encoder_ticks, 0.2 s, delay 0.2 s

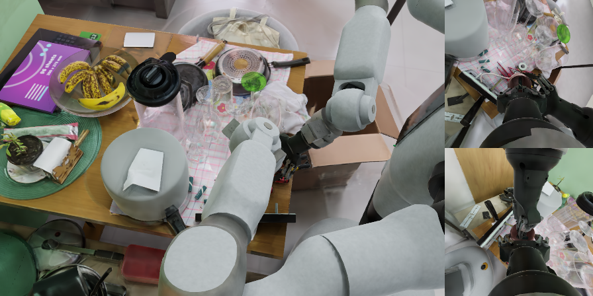R joints 10 61 -85 128 92 -32 59, 350 50 136, 51 37 -77, 82 -48 31, 80. L joints 146 41 -83 -120 -151 23 -35, 338 48 144, 5 -38 -92, -27 -90 35, 13. Camera 178 520 1040, 27 -44 -85, -86 -52 0
2158,2745,1077,3506,3091,1678,2724,80,3705,2519,1102,683,329,2307,1650,13

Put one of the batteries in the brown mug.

2158,2745,1077,3506,3091,1678,2724,62,3721,2533,1103,693,340,2293,1657,0
